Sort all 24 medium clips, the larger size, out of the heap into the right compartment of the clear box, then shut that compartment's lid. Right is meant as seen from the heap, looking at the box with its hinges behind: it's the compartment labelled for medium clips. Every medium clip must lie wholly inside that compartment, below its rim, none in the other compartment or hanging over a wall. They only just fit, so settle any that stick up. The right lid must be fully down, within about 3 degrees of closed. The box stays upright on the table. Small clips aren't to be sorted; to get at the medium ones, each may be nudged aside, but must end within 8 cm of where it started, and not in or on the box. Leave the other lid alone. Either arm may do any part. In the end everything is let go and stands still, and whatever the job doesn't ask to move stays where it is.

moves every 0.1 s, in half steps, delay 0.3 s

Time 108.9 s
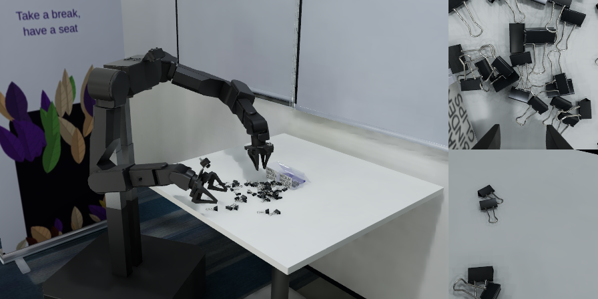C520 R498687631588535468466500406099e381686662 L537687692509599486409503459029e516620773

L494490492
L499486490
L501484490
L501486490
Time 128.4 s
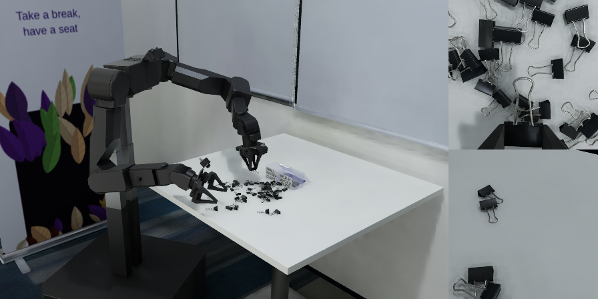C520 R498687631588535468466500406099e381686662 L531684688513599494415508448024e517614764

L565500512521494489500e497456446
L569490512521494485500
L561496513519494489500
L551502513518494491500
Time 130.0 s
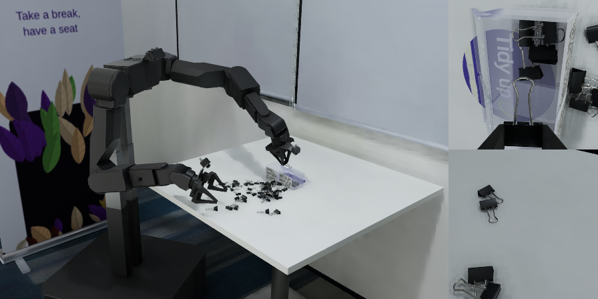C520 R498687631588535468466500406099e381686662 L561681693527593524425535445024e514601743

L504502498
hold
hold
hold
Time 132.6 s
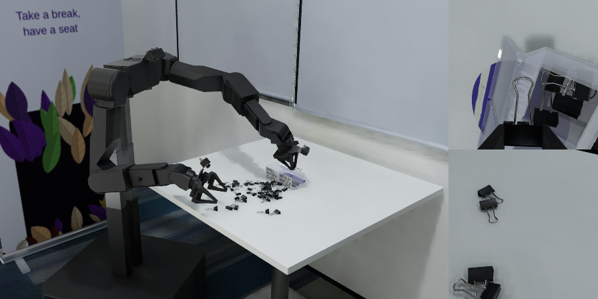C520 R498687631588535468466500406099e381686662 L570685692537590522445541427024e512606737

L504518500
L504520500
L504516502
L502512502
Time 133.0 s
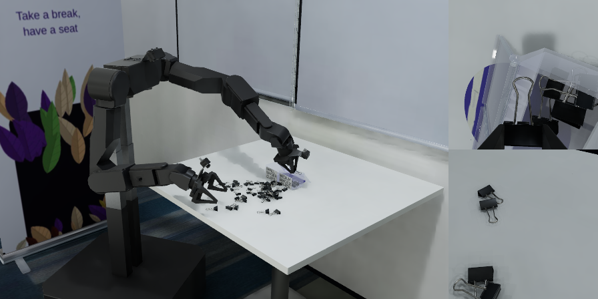C520 R498687631588535468466500406099e381686662 L570689693537590522445540427024e511609736

L502504500500500500514
L502500498500500500505
hold
hold
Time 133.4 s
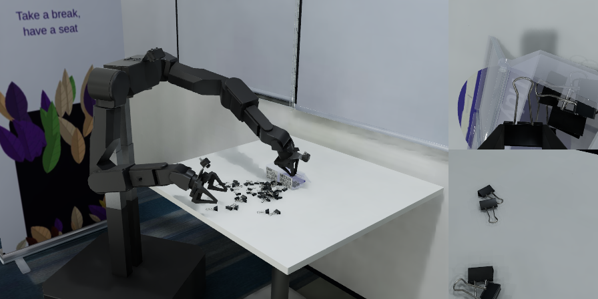C520 R498687631588535468466500406099e381686662 L571692693536590522445540427028e510611735

L498492498
L498486500
L498472498
L496460496
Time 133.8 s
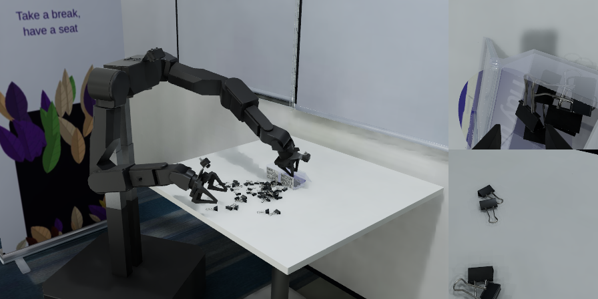C520 R498687631588535468466500406099e381686662 L571692693537590522445540427028e510611735

L498436500492496498500
L492424500488494499500
L494446508478490501532
L499474514468486502532
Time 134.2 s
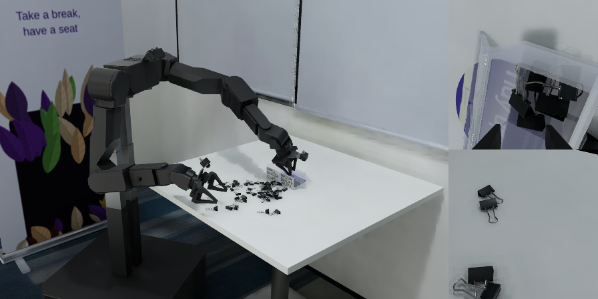C520 R498687631588535468466500406099e381686662 L568689692536591522445540427028e511609737

L502490528466482504519
L502496534468480506500
L498500530468482508500
L495498524466482508500e506528578
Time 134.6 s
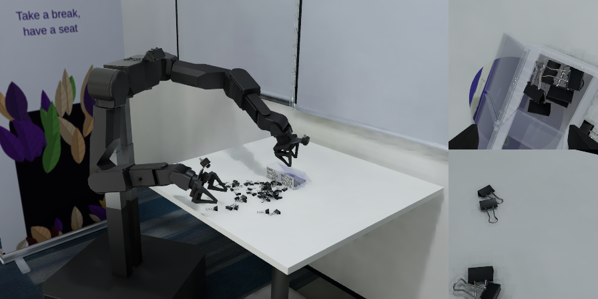C520 R498687631588535468466500406099e381686662 L569679694536593510453527416058e516603748

L498496528466482510500
L500498528467482512500
L504494530468480510500
L502494530468480510500
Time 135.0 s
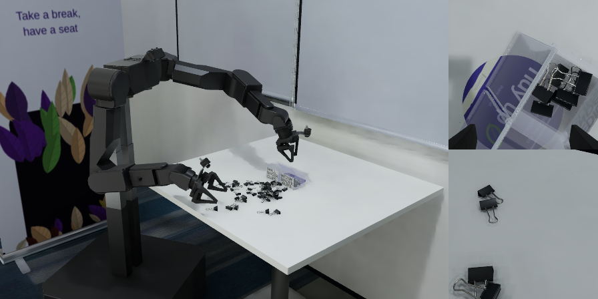C520 R498687631588535468466500406099e381686662 L570678701532594491467502406060e518608765

L502496530469480512500
L502498532469480514500
L504498532471480514500
L504498534471482514500
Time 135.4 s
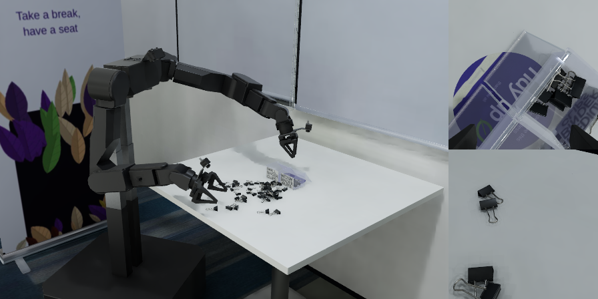C520 R498687631588535468466500406099e381686662 L572677705528593476480481404060e517613776

L502498532471484512500
L502500530477484511500
L501500524481488511500
L501496510488494505500
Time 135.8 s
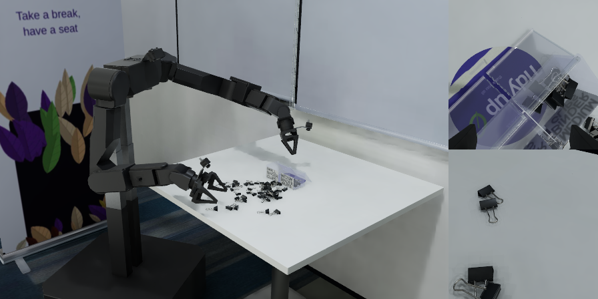C520 R498687631588535468466500406099e381686662 L572677711524588460496460409060e515618786

L503498514492494504500
L501502518488494507500
L503504522486492509500
L503506526488490509500
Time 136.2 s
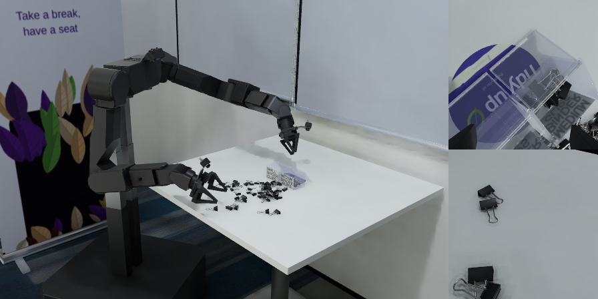C520 R498687631588535468466500406099e381686662 L573677714522585452504450414060e512622792

L505502522490490507500
L503500516494494504500
L503500512
L502498508
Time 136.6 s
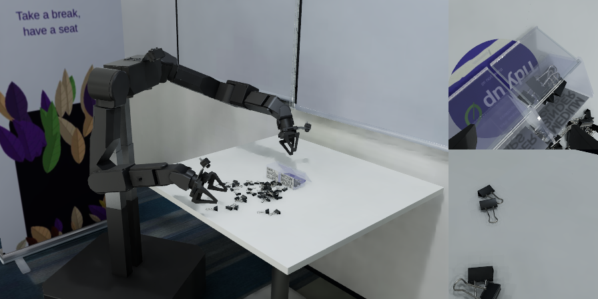C520 R498687631588535468466500406099e381686662 L572678716520581445511442419060e511625795

L502498508
L502498508
L504500508
L502500504
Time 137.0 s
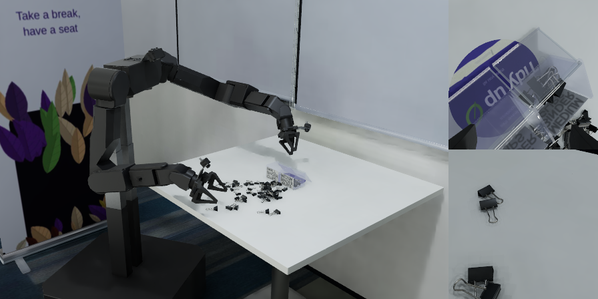C520 R498687631588535468466500406099e381686662 L572678716520581445512442419060e511625796

hold
hold
hold
L501504514488494507500
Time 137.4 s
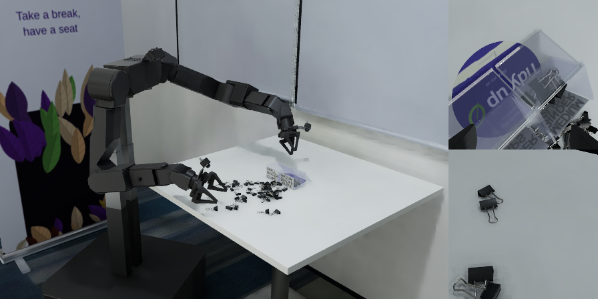C520 R498687631588535468466500406099e381686662 L573678717520581445513442420060e510626797

L501508526475486515500
L504520544475482519500
L505524548477482521500
L504516538475484521500e471552516
L506514536473486519500e468558510
L504522530469484524500
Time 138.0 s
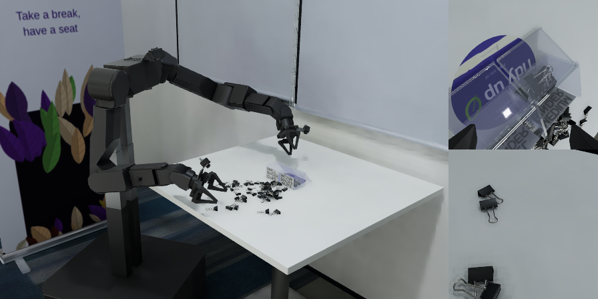C520 R498687631588535468466500406099e381686662 L572680722516571432528430434060e506631802

L497528520475488523500
L501520510487492513500
L500522502494496506500e487534483
L498522494494500504500e489538477
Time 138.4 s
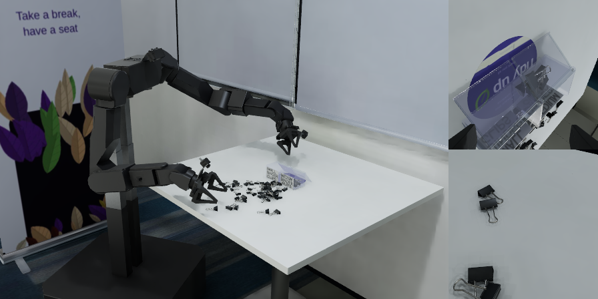C520 R498687631588535468466500406099e381686662 L573682730514561422543425449060e502638805

L495524484490498507500
L495526490
L498520496
L498518494
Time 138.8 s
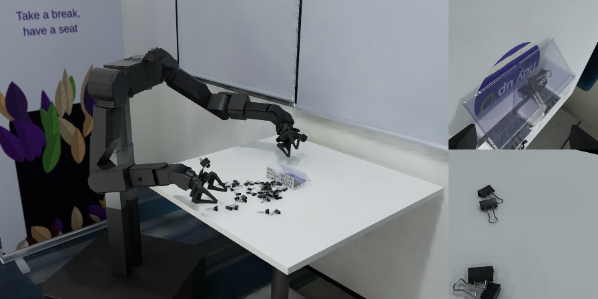C520 R498687631588535468466500406099e381686662 L574685732514557419548425455060e500642804

L496520492498500504500
L494520492e495520482
L494514492e493518486
L495506486
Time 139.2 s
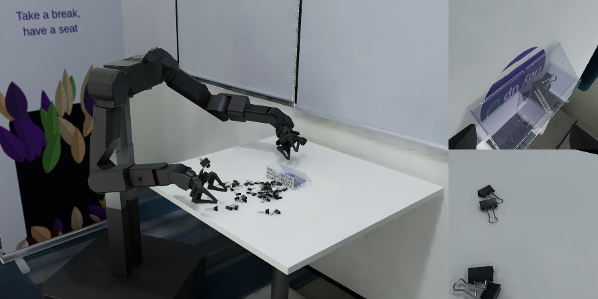C520 R498687631588535468466500406099e381686662 L574688733514556418549425456060e499644802

L495504488
L497502488
L497502486
L497502488
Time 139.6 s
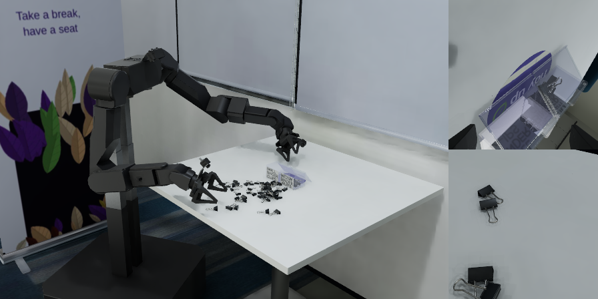C520 R498687631588535468466500406099e381686662 L574690734514557419550425456060e498646801

L497500490
L500498496
hold
hold
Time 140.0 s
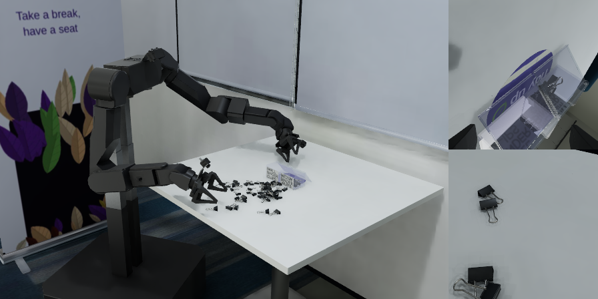C520 R498687631588535468466500406099e381686662 L574690732513556418550425456060e498646801

R506498506500498500500e504500496
R523492523502490500500e515500485
R551482549502476498500e534498468
R576468568500466496500e555494447
R585464582498458500500e572486430
R586464601496448504500e582478419
R578468610492444506500e589466413
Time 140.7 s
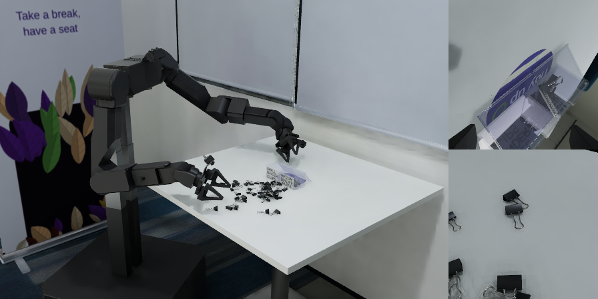C520 R504685638591534478476502403099e385685658 L574690732513556418550425456060e498646801

R566476611487442511500e595454407
R546490606481440517500e597440405
R529504587475442521500e597426403
R511520561469444526500e591412405
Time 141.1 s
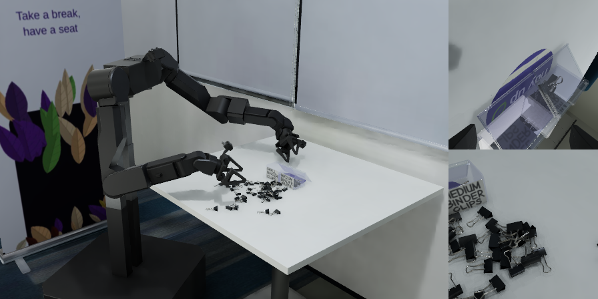C520 R521677663591538518519500402099e404679640 L574690732513556418550425456060e499646801

R496534530464450530500e583400409
R484542493460458532500e573390414
R474546459460464536500e562382421
R468544426458472536500e548380427
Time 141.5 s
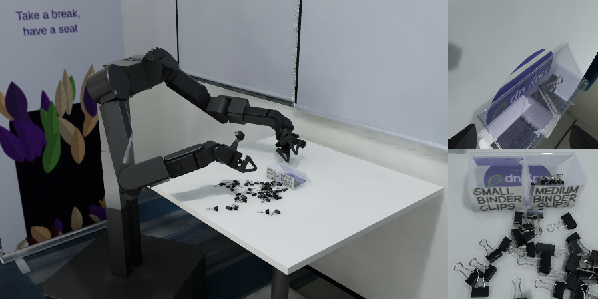C520 R524679680568558544559491420099e422663622 L574690732513556418550425456060e499646801

R466536398458480536500e537380438
R462528382462486536500e523384447
R465516372464492532500e514392455
R463506370468498530500e504400462
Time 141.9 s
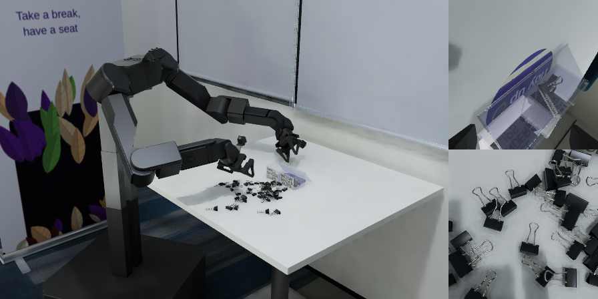C520 R516686671538584539579492440099e433640608 L574690732513556418550425456060e499646801

R465498378473502525500e498412468
R466492390477504521500e493426474
R471490407483506517500e491440480
R478490431489506513500e491456486
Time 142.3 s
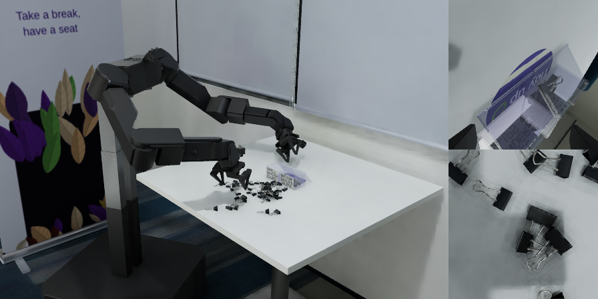C520 R508688651519595523584496446099e436623601 L574690732513556418550425456060e499646801

R488494455492504508500e496474492
R495498478e498490496
R499500490
R500500492
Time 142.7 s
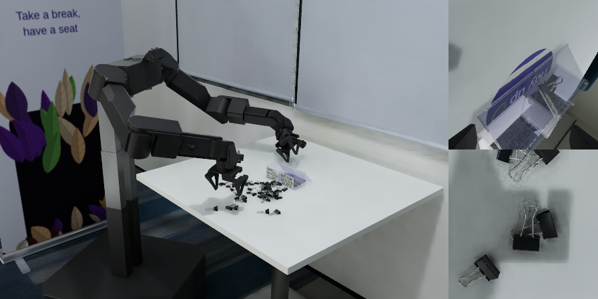C520 R503686635508599513583500444099e435612597 L574690732513556418550425456060e499646801

R500500492
R500498494
R500498494
R500498494
R500498494
R500498496
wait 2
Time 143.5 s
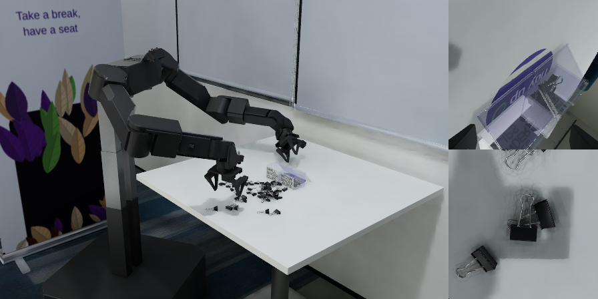C520 R503686634507599512582501443099e435611597 L574690732513556418550425456060e499646801

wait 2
R502520504502514502460
R504536508504528506460
R499532510504518506460
R495538516504514506480
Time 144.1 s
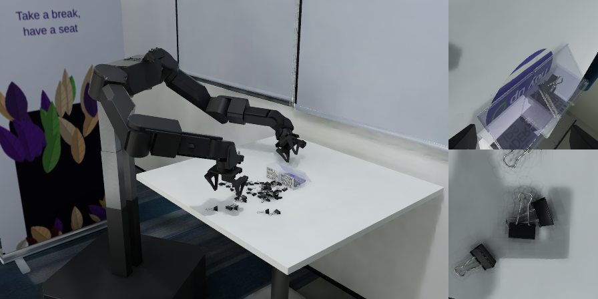C520 R503686633508599512581500441092e434611597 L574690732513556418550425456060e499646801

R503534518504518504500
R501534522506516506500
R499526520504510504500
R503520516
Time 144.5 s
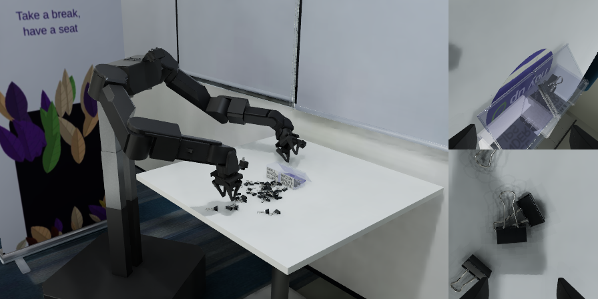C520 R504691632507599511570503429042e434613597 L574690732513556418550425456060e499646801

R503518516
R503522516
R501524516
R501524514
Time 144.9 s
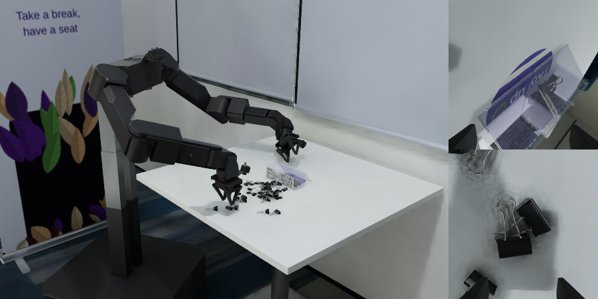C520 R503694633506599512565506424042e435616598 L574690732513556418550425456060e499646801

R501522514
R501516512
R501510512
R499508512
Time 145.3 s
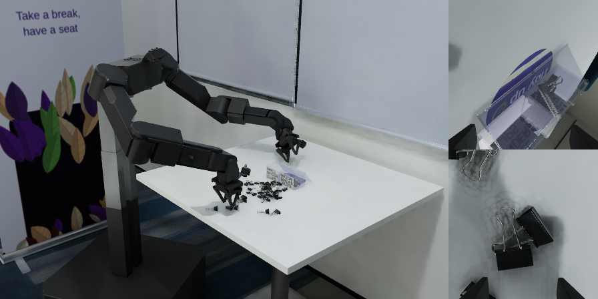C520 R504697634506599513565506424042e436617599 L574690732513556418550425456060e499646801

R499508512
R499508514
R499506512
R500504508
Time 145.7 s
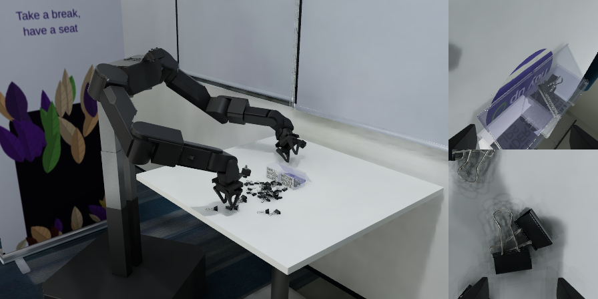C520 R504698634506599513564506424042e436618599 L574690732513556418550425456060e499646801

hold
hold
R502502506502498500500
R504504508
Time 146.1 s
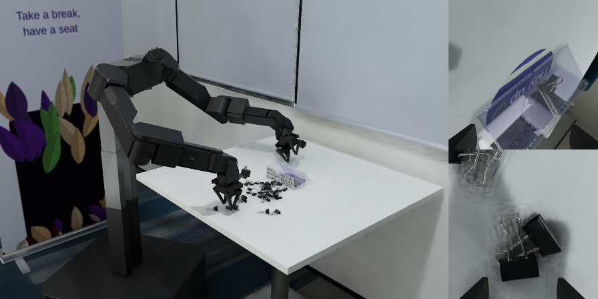C520 R504699635506599513565506424042e437619600 L574690732513556418550425456060e499646801

R504504504
hold
R502500494
R502500496
R502500496
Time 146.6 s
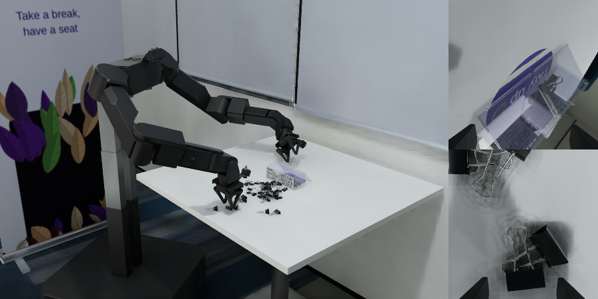C520 R504699637506599514566507425042e437619600 L574690732513556418550425456060e499646801

hold
R502504498
R502510500
R500512502
R498514504
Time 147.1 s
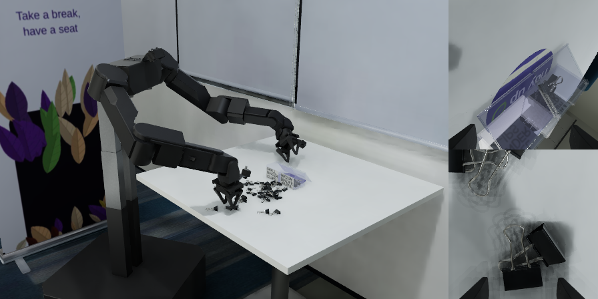C520 R504699636506599514566507425042e437619600 L574690732513556418550425456060e499646801

R498512504
R498510502
R500506502
R498504502
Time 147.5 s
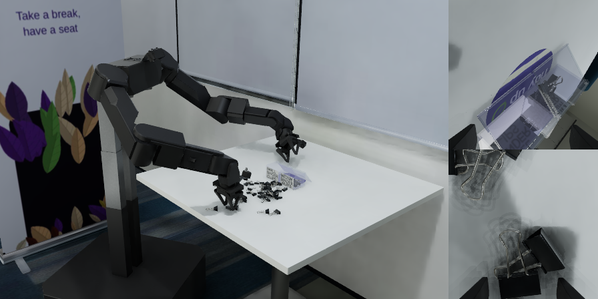C520 R505701636506599514565506425042e438620601 L574690732513556418550425456060e499646801

R498502502500500502477
R498502502500500502477
R500502502500500500489
R500502502500500500495
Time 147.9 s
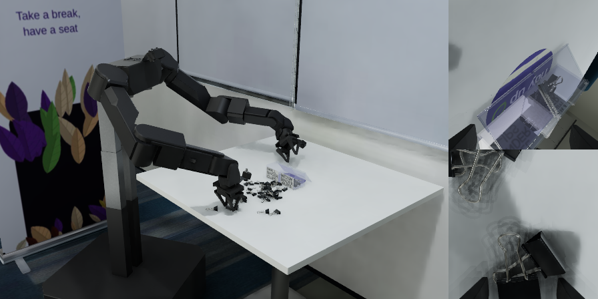C520 R505702636506599514565507425031e438620601 L574690732513556418550425456060e499646801

R498500500500500502495
R498500502502500500495
R500500500500500500505
hold
R500490498
R498478498
R498450492
R495426490
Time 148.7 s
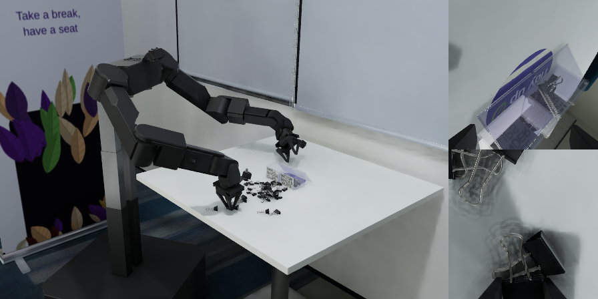C520 R505702636506599514565507425025e438620601 L574690732513556418550425456060e499646801

R505406482
R513400489500500492500
R508438500502498494500
R504472502
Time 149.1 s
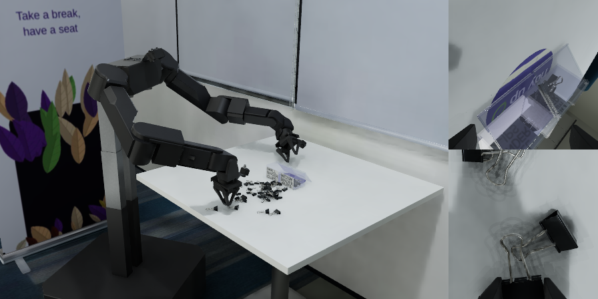C520 R502693635503599514565509425025e436617599 L574690732513556418550425456060e499646801

R500490496
R500492496
R500492496
R498494496
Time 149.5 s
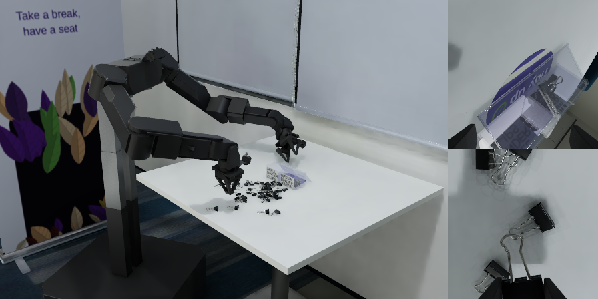C520 R504686636505599514566507425025e435613597 L574690732513556418550425456060e499646801

R500496498
hold
hold
hold
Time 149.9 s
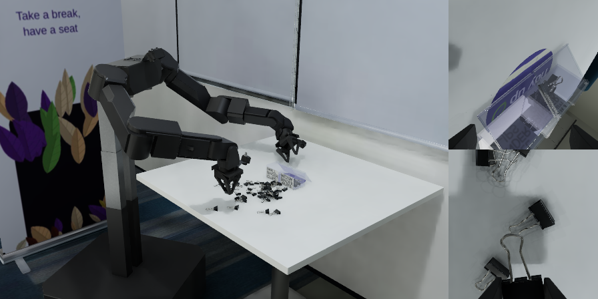C520 R503686635505599514566508425025e435613597 L574690732513556418550425456060e499646801

R523496521500502498500
R546496540502502494500
R561494559504500492500
R548496543
R546496534500502496500
R554496531500504494500
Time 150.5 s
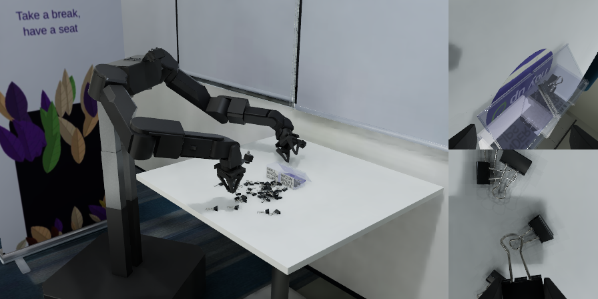C520 R508685640507599515565507424025e437614599 L574690732513556418550425456060e499646801

R565494547500502492500
R548494539e544492532
R546496534500502496500e542492532
R550498529500504496500
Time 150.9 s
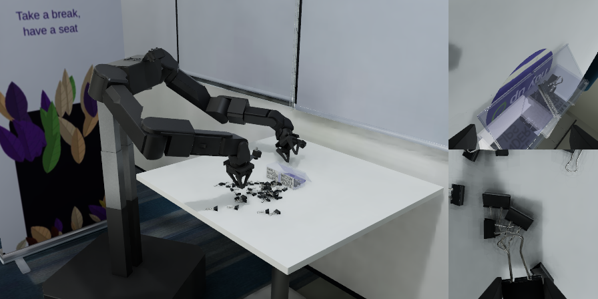C520 R518685649511598517564506423025e446615605 L574690732513556418550425456060e499646801

R558504543502504496500
R542502540
R544498536500502496500
R554496533500504494500
